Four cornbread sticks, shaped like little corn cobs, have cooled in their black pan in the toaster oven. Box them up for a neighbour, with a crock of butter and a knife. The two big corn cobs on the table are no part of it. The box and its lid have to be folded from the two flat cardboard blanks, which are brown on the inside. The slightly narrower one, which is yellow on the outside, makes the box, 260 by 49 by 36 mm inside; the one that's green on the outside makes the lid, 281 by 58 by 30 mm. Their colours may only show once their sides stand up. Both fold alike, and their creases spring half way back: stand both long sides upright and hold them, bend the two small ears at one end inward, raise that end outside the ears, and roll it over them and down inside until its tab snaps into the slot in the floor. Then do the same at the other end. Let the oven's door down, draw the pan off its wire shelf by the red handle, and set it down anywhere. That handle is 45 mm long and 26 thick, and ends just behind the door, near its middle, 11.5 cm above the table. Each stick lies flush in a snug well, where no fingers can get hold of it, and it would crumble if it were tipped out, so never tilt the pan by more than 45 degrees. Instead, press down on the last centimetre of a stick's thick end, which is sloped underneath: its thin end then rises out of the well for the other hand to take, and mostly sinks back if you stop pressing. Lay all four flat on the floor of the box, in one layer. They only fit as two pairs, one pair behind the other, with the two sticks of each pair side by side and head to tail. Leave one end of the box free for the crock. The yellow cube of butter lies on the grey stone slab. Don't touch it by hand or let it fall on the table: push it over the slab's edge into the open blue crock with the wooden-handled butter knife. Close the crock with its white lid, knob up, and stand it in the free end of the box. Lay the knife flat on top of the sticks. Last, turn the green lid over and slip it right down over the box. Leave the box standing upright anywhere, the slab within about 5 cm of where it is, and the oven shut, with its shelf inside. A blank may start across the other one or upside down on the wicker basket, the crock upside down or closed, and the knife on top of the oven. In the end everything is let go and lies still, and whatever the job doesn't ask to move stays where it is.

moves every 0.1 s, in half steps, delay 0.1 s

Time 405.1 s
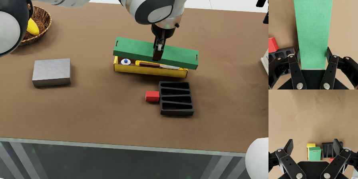C548 R600610426499600501491501400088e592539307 L524654433495597522513478597064e436557347

R503492512 L495518514506496502490
R503492512 L495512512506496502490
R503494512 L495506512506496502490
R503494512 L493500512506496502490
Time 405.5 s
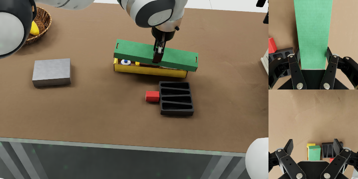C548 R600610426499600501491501400088e592539307 L524657433494597522513479597064e437558348

R503494512 L493498512506498502490
R503494512 L493498512506498502490
R503494512 L493498512506498502490
R503494512 L495498512506498500490
R503498510 L495498512506498500490
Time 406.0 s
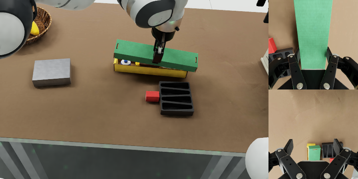C548 R601609426500600501491501400088e592539307 L524657433494597523513478597064e437558348

R503502510 L494498508
R502504508 L494500506
R502502506 L494500504
R500502506 L492500504
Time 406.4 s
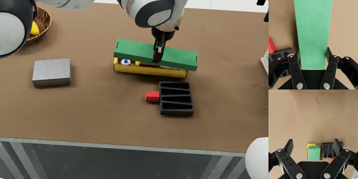C548 R601609427500600500491500400088e592539308 L524657434495597523513478597064e437558348

R500502506 L492500504
R500502506 L492500504
R500502504 L492500504
R500502504 L492500504
R500502504 L494500502
R500502504 L494502500
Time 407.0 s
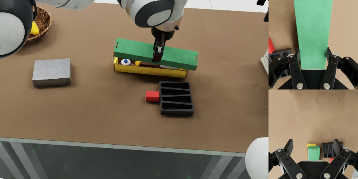C548 R601609427500600500491500400088e592539308 L524657435494597524513477596064e437558348

R500502504 L496500498
L496500498
hold
hold
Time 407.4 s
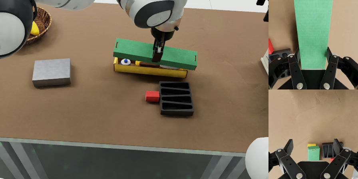C548 R601609427500600500491500400088e592539308 L524657435494597525512476596064e437558348

hold
L498498496
L498498496
L498498498
L498498498
L498496498
L496502498
L494508496500498500490
L494514496
L494518496500496498490
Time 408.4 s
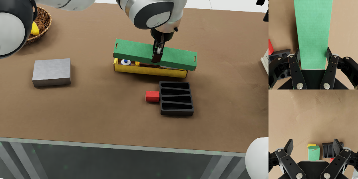C548 R601609428500600500491500400088e592539309 L523658435494597525512476596064e437558348

L496518498
L498518498
L498518500
L500518500
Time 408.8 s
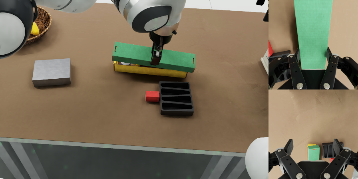C548 R601609428500600500491500400088e592539309 L523660434494597525510476597064e437558348

L500518502
L500518502
L496514502
L494510502
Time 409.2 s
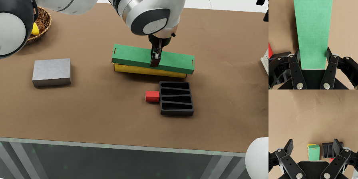C548 R601609428500600500491500400088e592539309 L522663434495597525510476597064e437558348

L492506504
L492502504
L490500503
L490498503
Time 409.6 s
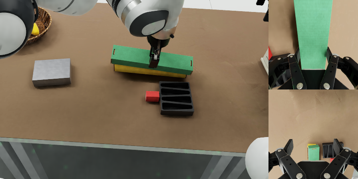C548 R601609428500600500491500400088e592539309 L521664434494597525510476597064e437558348

L490498501
L492496500
L492498500500502498490
L492500498500502494490
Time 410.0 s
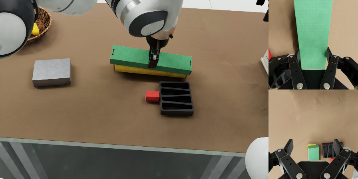C548 R601609428500600500491500400088e592539309 L521664435494597525510476597064e437558348

L490504499500502492490
L488504497498502492490
L486504497497502490490
L486502495495502490490
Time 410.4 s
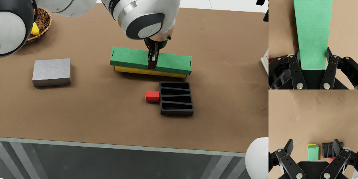C548 R601609428500600500491500400088e592539309 L521666435497597526509474596064e437558348

L486502493495502490490
L485502491493502490490
L488498493494502492490
L490496495494502494490
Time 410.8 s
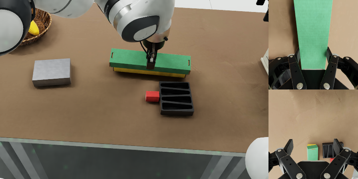C548 R601609428500600500491500400088e592539309 L520667436501596527508473596064e436558348

L492492498494502496490
L494492500494504496490
L496492502494504496490
L496492504494504496490
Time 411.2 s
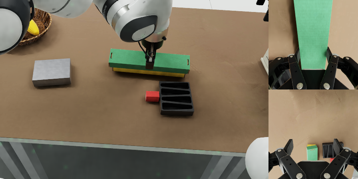C548 R601609428500600500491500400088e592539309 L519667437501596527507473596064e435557348

L498492506494504496490
L500492506494502496490
L502492504494502496490
L502492504494502498490
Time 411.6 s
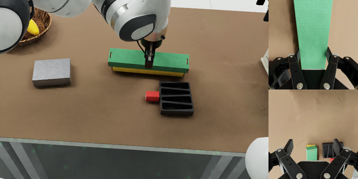C548 R601609428500600500491500400088e592539309 L518667438502596526507474596064e435557349

L504492502494504498490
L504492502494504498490
L504492502494504498490
L504492502494504498490
L504492502494504498490
L504492502494502498490
L504494500
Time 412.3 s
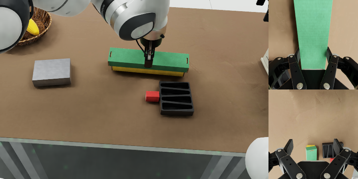C548 R601609428500600500491500400088e592539309 L518667438503597525508474596064e435557349

L504496498
L504500496
L504500496
L502502496
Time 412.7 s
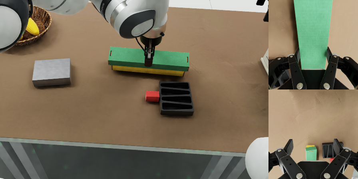C548 R601609427500600500491500400088e592539309 L519666438503597524508475597064e434557349

hold
hold
hold
hold
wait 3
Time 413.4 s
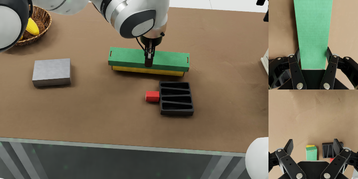C548 R601609427500600500491500400088e592539309 L519666438503597524508476597064e434557349

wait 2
L502502504496500500490
L502504506492500500490
L502506508488500501490
L503508510486500501490
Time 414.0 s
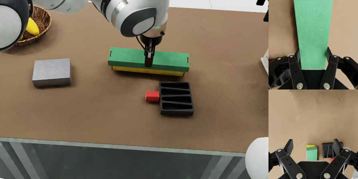C548 R601609427500600500491500400088e592539309 L518666437503598521508479597064e434558350

L505508512486500501490
L507510512486500501490
L507510514486500503490
L507510514484500503490
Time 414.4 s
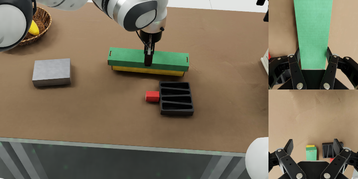C548 R601609427500600500491500400088e592539309 L518666438502599513508486599064e435559352

L507510514484500501490
L507512516484500501490
L507514516486500501490
L507518516486502501490
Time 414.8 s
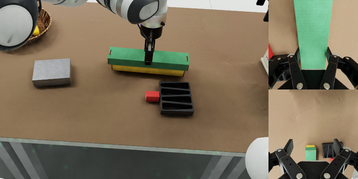C548 R601609427500600500491500400088e592539309 L518666438501600505508495600064e436562356

L507524514490502501490
L507528514
L507534510
L504536508
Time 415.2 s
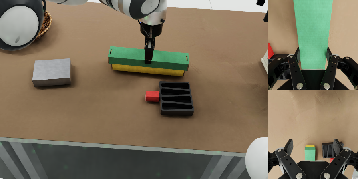C548 R601609427500600500491500400088e592539309 L518667440501600500509500600064e437564358

L504530508
L505524510
L505522510
L505524510
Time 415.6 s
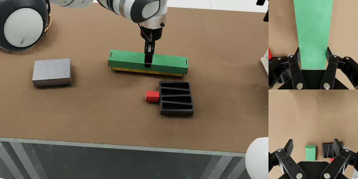C548 R601609427500600500491500400088e592539309 L518671439500600498509502600064e438566360

L505526512
L505526512
L505522512
L505516512
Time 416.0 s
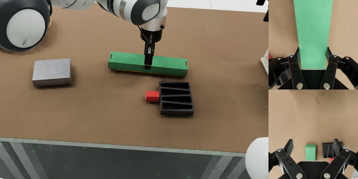C548 R601609427500600500491500400088e592539309 L519673439500600498510502600064e438567360

L503516512
L503516512
L503516512
L503516512
L503516512
L503514510
L502514508
L500514506
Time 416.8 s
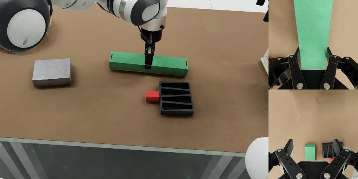C548 R601609427500600500491500400087e592539309 L519673440501600498509501600064e438567360

L500514504
L500514504
L500514504
L500514504
L500514504
L500514504
L500514504
L500514504
L500514504
L500512504
L500510502
L498508502
L498506502
L498504502
L498502502
L498500502502498502520
L498498500502498502520
L498474500502498502520
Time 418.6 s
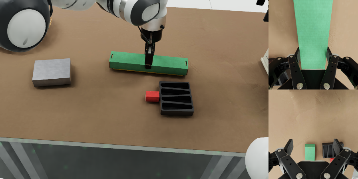C548 R601609428500600500491500400087e592539309 L519673440501600499509501600067e438567360

L496448500502498502514
L496418500
L492396496
L469378478
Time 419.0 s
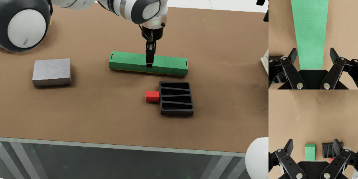C548 R601609428500600500491500400087e592539309 L520670442502600500509500600084e438567360

L450370463
L429382446
L412398435
L399416424
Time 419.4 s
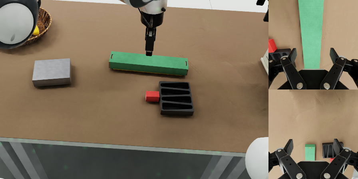C548 R601609428500600500491500400087e592539309 L518656441502600501509499600084e434561356

L414442431
L414446427
L412444425
L409442423
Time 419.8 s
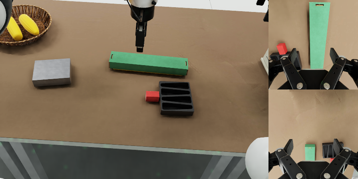C548 R601609428500600500491500400087e592539309 L509648435502600501509499600084e428554349

L418446433
L422448434
L428454440
L435460442
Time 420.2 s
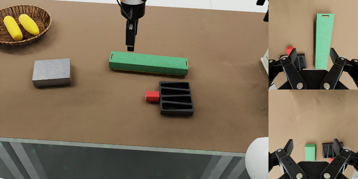C548 R601609428500600500491500400087e592539309 L501643430501600501509499600084e422549342

L439462447
L445466451
L451468455
L456472458
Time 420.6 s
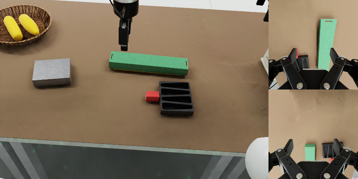C548 R601609428500600500491500400087e592539309 L496640426501600501509499600084e418546338

L458472460
L458474462
L458472462
L462476464
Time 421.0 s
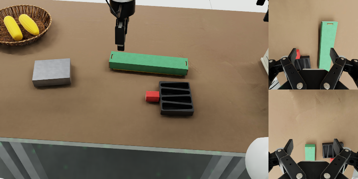C548 R601609428500600500491500400087e592539309 L494638425501600501509498600084e416545335

L468478468
L472480470
L474482471
L474482471
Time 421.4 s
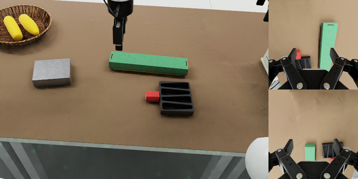C548 R601609428500600500491500400087e592539309 L493637424501600502509498600084e415545334

L474482471
L479484477
L481486479
L483488483
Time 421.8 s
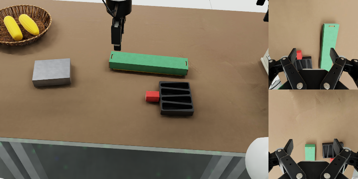C548 R601609428500600500491500400087e592539309 L491637423501600501509499600084e414544333

L485490483
L485490483
L485490483
L487490483
L487488485
L487488485
L487488485
L487488485
L487488485
L487490487
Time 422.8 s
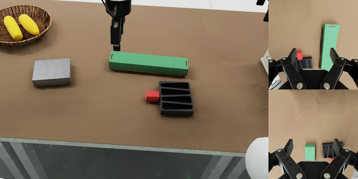C548 R601609428500600500491500400087e592539309 L491636422501600500509500600084e414544333

L491492488
L496496492
L500500494
L500502496
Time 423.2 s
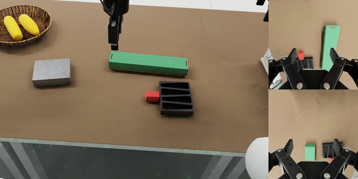C548 R601609428500600500491500400087e592539309 L489635421501600500508500600084e412543331

L502504498
hold
hold
hold
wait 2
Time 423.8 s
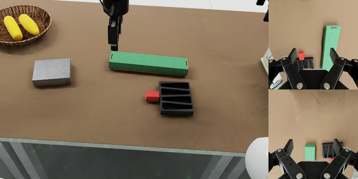C548 R601609428500600500491500400087e592539309 L489635420500600500508500600084e412543331

hold
hold
hold
hold
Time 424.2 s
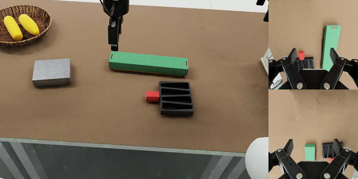C548 R601609428500600500491500400087e592539309 L489635420500600500509500600084e412543331

hold
hold
hold
hold
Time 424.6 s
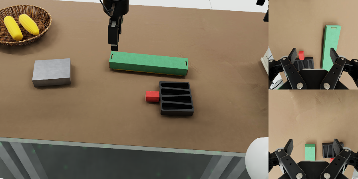C548 R601609428500600500491500400087e592539309 L489635420500600500509500600084e412543331

hold
hold
hold
hold
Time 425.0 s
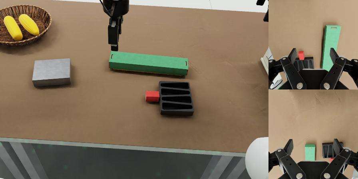C548 R601609428500600500491500400087e592539309 L489635420500600500509500600084e412543331

done
